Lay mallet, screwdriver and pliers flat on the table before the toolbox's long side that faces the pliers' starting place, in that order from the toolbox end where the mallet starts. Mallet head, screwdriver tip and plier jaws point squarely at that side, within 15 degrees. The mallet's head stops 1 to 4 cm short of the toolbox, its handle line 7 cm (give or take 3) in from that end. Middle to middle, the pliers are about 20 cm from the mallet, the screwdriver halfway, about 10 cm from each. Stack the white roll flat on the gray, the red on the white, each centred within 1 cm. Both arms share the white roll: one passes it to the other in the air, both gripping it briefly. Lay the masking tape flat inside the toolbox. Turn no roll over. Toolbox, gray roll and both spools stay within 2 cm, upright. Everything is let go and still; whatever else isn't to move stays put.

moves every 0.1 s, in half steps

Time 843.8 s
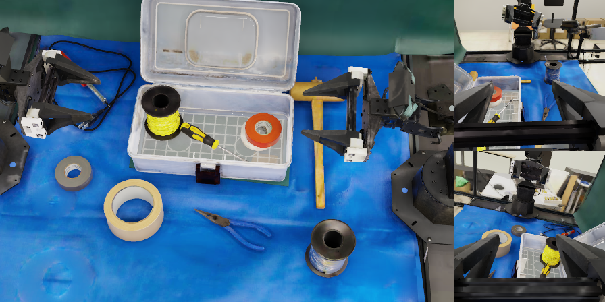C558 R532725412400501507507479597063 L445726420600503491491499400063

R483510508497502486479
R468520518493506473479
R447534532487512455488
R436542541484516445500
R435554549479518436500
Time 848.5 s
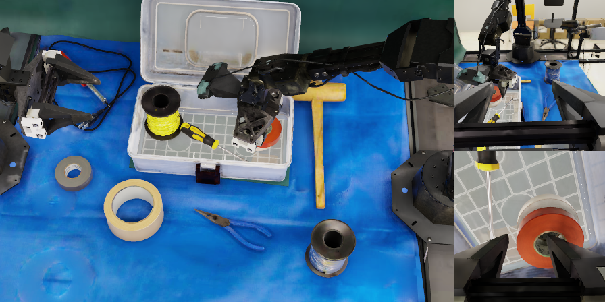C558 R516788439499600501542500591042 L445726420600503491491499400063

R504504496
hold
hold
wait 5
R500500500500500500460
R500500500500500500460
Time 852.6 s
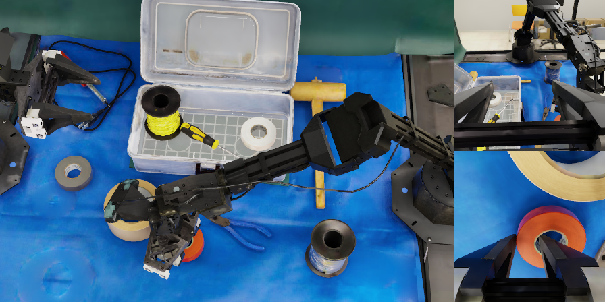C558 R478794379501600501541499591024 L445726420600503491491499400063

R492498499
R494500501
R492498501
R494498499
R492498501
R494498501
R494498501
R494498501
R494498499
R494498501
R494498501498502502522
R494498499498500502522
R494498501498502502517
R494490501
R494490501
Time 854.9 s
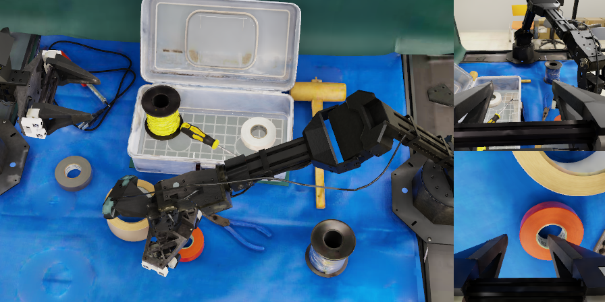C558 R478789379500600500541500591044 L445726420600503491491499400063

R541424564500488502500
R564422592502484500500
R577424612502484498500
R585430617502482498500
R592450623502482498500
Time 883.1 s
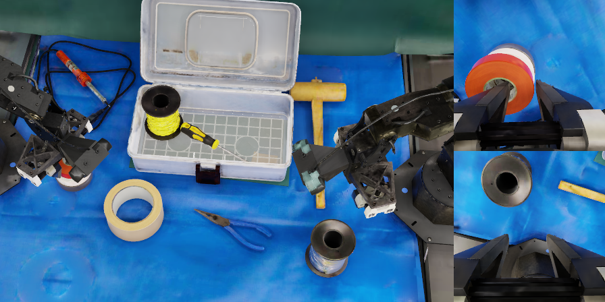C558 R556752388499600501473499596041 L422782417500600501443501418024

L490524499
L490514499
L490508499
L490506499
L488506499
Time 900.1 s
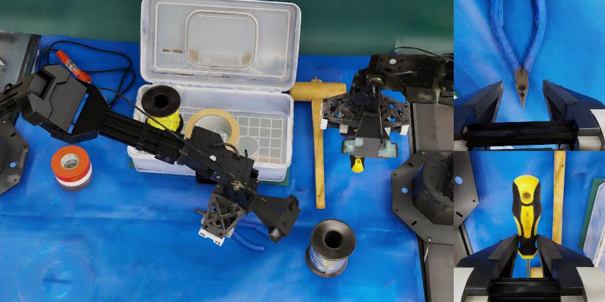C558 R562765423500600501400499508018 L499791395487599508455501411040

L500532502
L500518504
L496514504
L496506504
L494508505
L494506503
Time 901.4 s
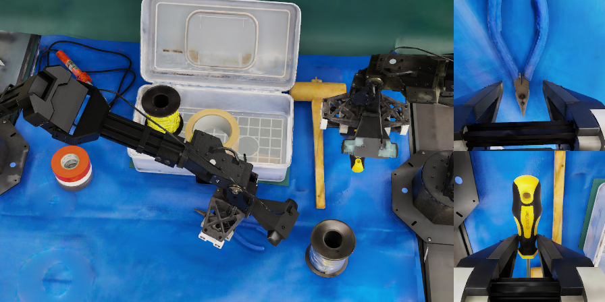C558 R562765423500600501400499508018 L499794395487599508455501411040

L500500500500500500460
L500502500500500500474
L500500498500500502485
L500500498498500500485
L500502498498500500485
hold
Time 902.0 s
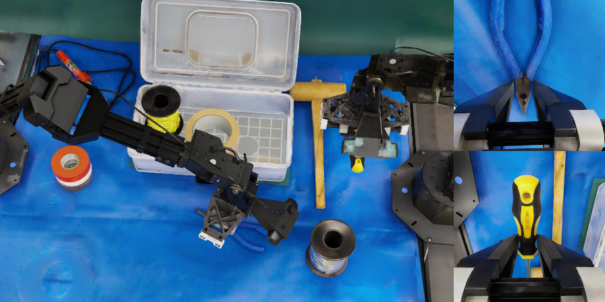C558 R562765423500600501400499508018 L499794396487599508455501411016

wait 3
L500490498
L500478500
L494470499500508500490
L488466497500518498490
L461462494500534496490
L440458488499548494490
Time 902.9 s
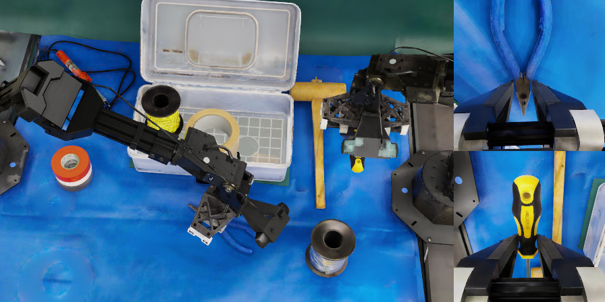C558 R562765423500600501400499508018 L493792396485598509443499418016

L436464487499562494490
L442472486499570494490
L438478489502574496490
L433480491502574496490
L428482490499574494490
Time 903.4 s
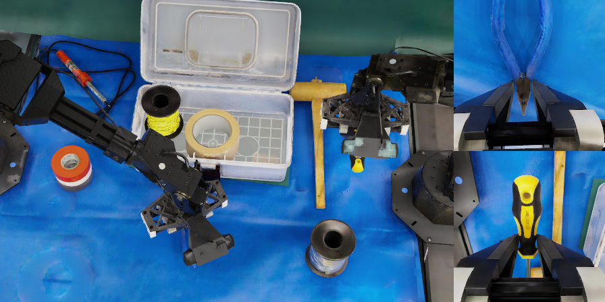C558 R562765423500600501400499508018 L478790393492599514408498462016

L424486488500574496490
L437492491500568496490
L447496492500564496490
L461508494500540496490
L470520497500520498490
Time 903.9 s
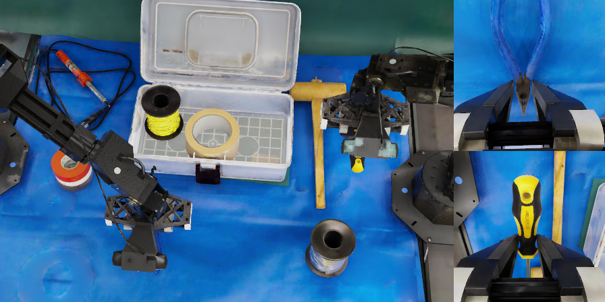C558 R562765423500600501400499508018 L465791391499599515400499506016

L486524498500508498490
L494520499
L496512500
L496508500
L498506500
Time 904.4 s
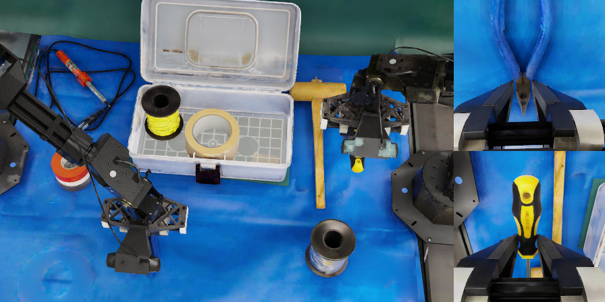C558 R562765423500600501400499508018 L464793391501599514400500509016

L498506500
L498504500
L498504500
L496504500
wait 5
R478502486 L500500500500498500518
R457500473 L502500500500498500518
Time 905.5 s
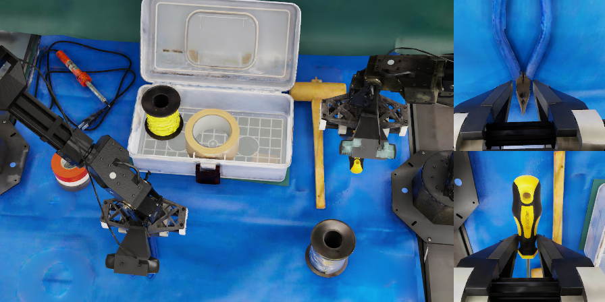C558 R560766422500600501400500509018 L464794391501599515400500509024

R418498451 L502500500500500500514
R394496435
R375496423 L502486500
R369496420 L502472500
R367496420 L487452505
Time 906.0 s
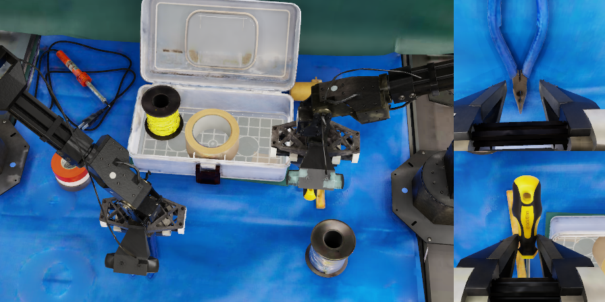C558 R537767408501600501400501509018 L463792392499599516400498509032

R366498418 L477434509494500497500
R368500418 L446418522490500497500
R370502416 L421410535488500499500
R370510416 L408406546488498499500
R372516415 L403406549488498501500
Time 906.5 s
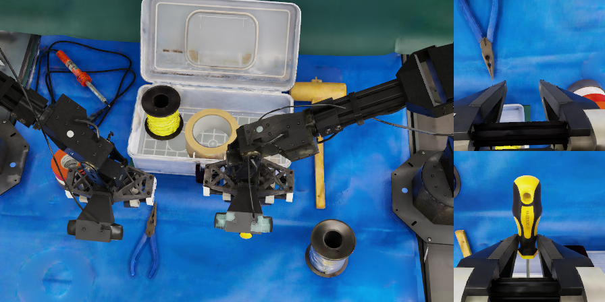C558 R511770392502600501400501509018 L451776396501600510400500510032

R381538422 L404410547488498501500
R392556427 L404414545488498503500
R417570443 L423434536490498503500
R435576455499500506490 L441450529492500503500
R457562471499500508490 L467478516
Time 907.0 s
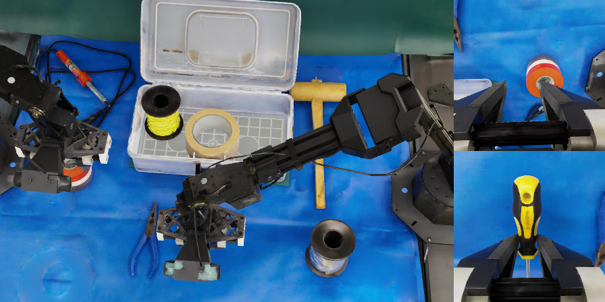C558 R491787380503600501400503508018 L433758405501600502400501509032

R470544479497500508490 L485494506
R478522486497500508490 L496502502
R485508488497500506490
R487496489499498506490 L500504502
R491494491 L500504502
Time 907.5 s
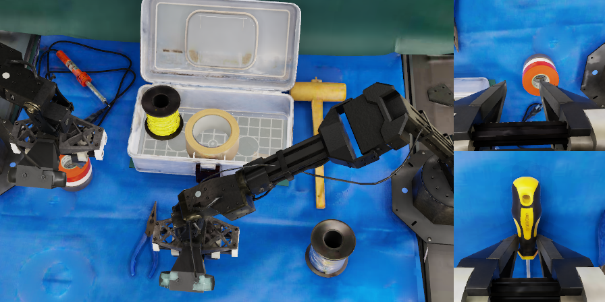C558 R488796378502600501400502508018 L431757406500600501400500509032

R491494493
R493494493
R493494491
R493494493
R493494493
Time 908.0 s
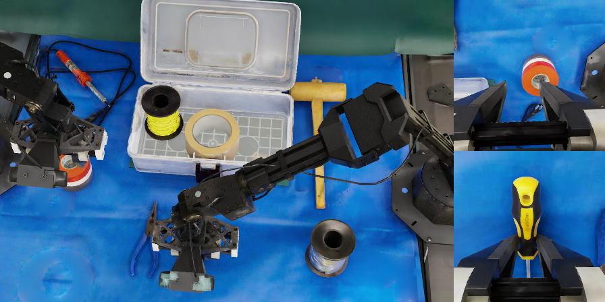C558 R488796378501600501400501508018 L431757406500600501400500509032

R495496492
R493494493
R493494491
R493494493
R493494491
R495496492
R495494492
R493494491498500504540
R493494493498500504540
R495494494500500504537
R500500500500500500517
R500500500500500500505
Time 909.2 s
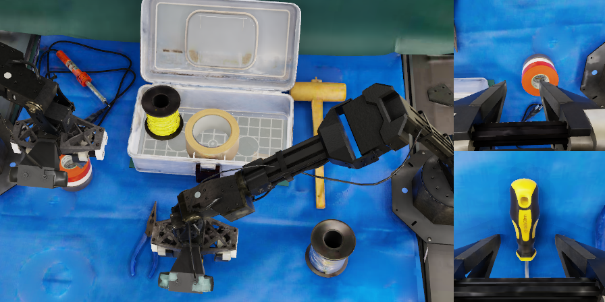C558 R487796377501600501400501508061 L431757406500600501400500509032

hold
hold
R500476500
R500452498498500504500
R517434522501500506500
R531416543501500512500
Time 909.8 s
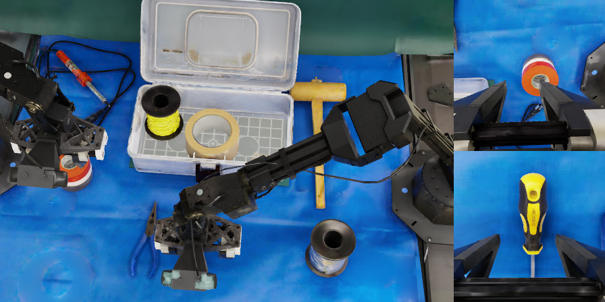C558 R491793379502600502400502508062 L431757406500600501400500509032

R555404577502498516500
R571404599502498518500
R583408612504498520500
R587414613504498518500
R592426611504498518500
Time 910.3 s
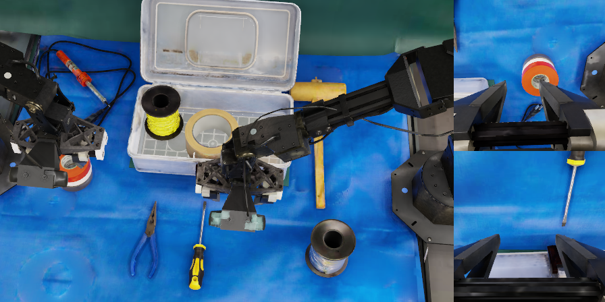C558 R506778398495600504400494506062 L431757406500600501400499509032

R597438614504500518500
R599454616506498515500
R599464618506498515500
R603480618505500513500
R603488618505500513500
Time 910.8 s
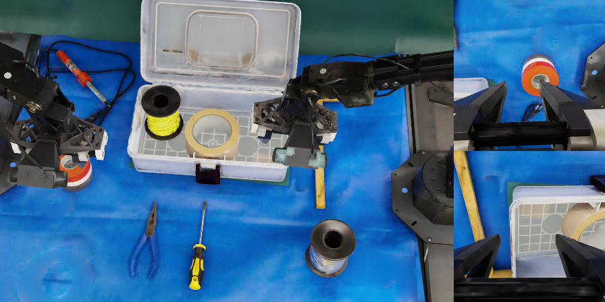C558 R530769427484598507401484502062 L431757406500600501400499509032

R603502616505500513500
R601512614506502515500
R598528610505502513500
R596538604503502512500
R575540582503504510500
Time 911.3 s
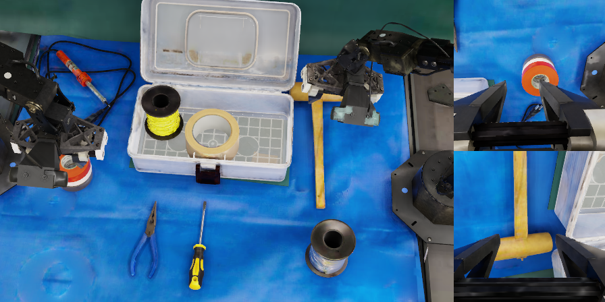C558 R552774452476596511403476499062 L431757406500600501400499509032

R559538564503506510500
R530526531
R513514513
R504506500
R502504496
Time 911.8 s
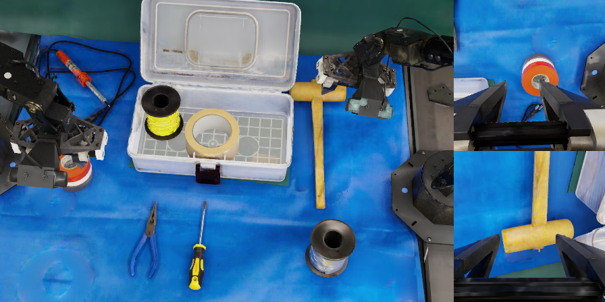C558 R557778458473595513404472501062 L431757406500600501400499509032

R502504496
R502504498
R502502498
hold
hold
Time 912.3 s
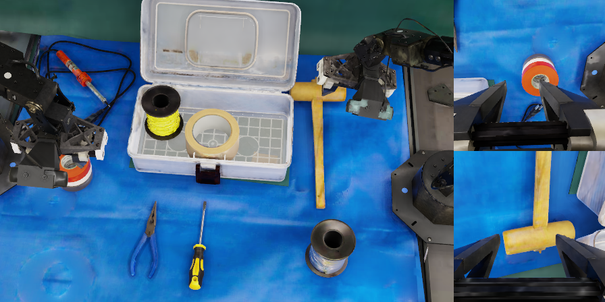C558 R558778458473595512404473501062 L431757406500600501400499509032

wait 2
R488514499500498500500
R477532496
R472548497
R471554495500496500500
R478550500
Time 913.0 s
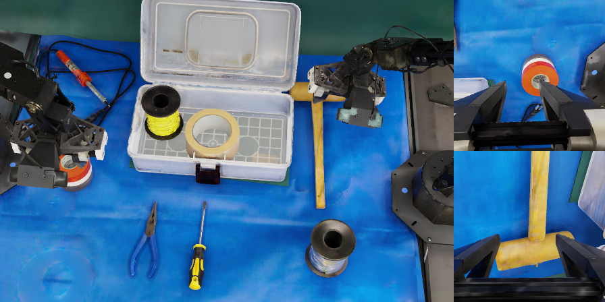C558 R554785458473595512404472500062 L431757406500600501400499509032

R484546500
R488538503
R492530505
R494516503
R496506500
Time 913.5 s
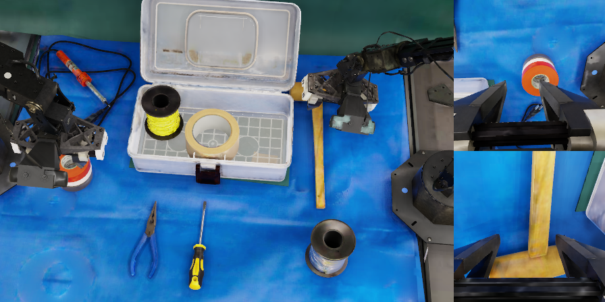C558 R552793460473595512404472499062 L431757406500600501400500509032

hold
hold
hold
R498500500500500500460
R498498500500500500460
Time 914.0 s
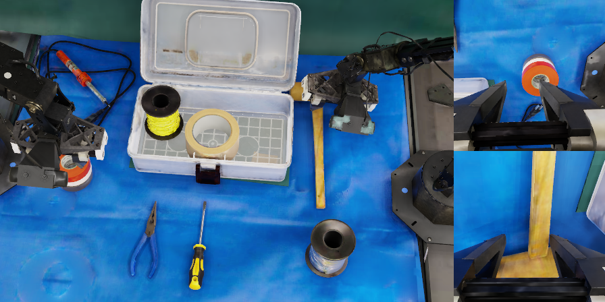C558 R552793460473595512404473499038 L431757406500600501400500509032

R498500500500500500460
R498500500500500500471
R498498500500500500478
R500500500500500500478
R500500500500500500478
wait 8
R506490499
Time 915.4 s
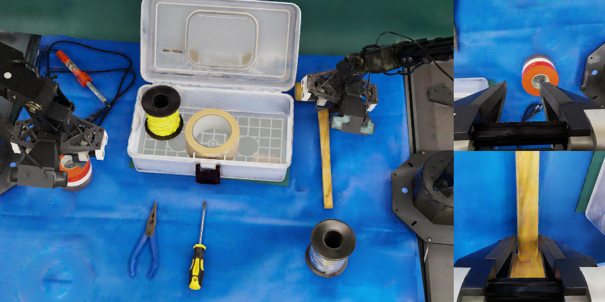C558 R551793459473595512404473499022 L431757406500600501400500509032

R512480499
R521458488
R524442481
R526428459
R524420441
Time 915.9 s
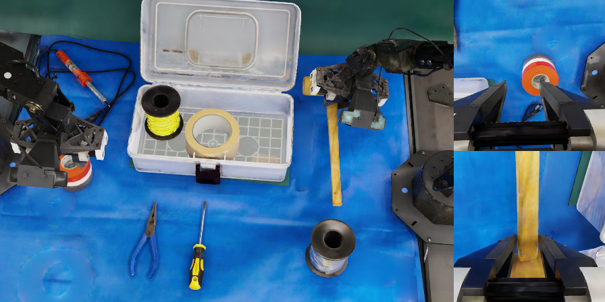C558 R555782455472595512404472500022 L431757406500600501400500509032

R511410412
R500408391
R478404386
R462402389
R437398402502498500490
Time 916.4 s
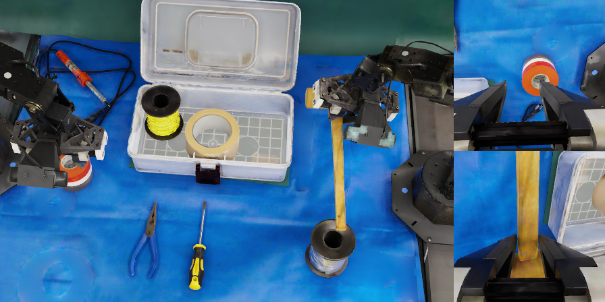C558 R551761432473596512404473502022 L431757406500600501400500509032

R422400410
R407414407
R401430402502500502490
R394452397
R390468393502502502490
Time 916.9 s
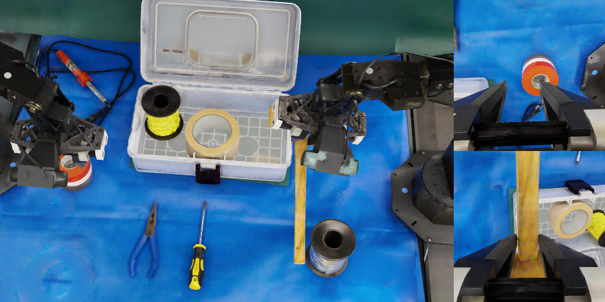C558 R531747409474596512404473504022 L431757406500600501400500509032

R396512399
R403548406
R426588430500502504490
R444614450499504506490
R465630470
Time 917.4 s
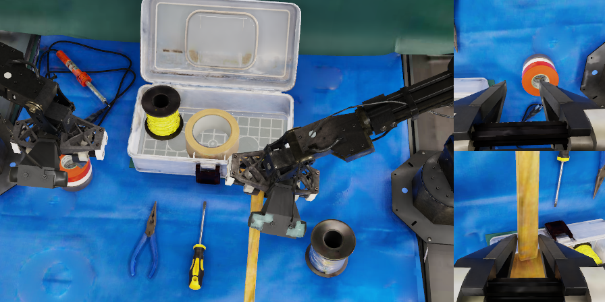C558 R514761393474596513404473506022 L431757406500600501400500509032

R480638482500502502490
R491614491
R497590494
R500546498
R502516500
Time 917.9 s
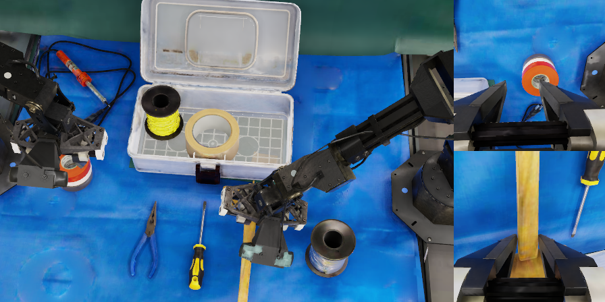C558 R512785391474596514404473507022 L431757406500600501400500509032

hold
hold
hold
R500496500
R500496498
R500494498
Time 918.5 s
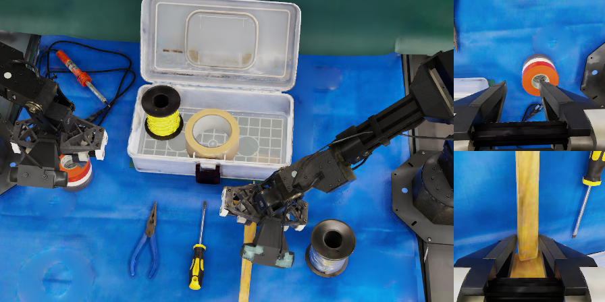C558 R512786391474596513404473507022 L431757406500600501400500509032

R498494498
R500496498
R498496500
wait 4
R500522500
R500542500
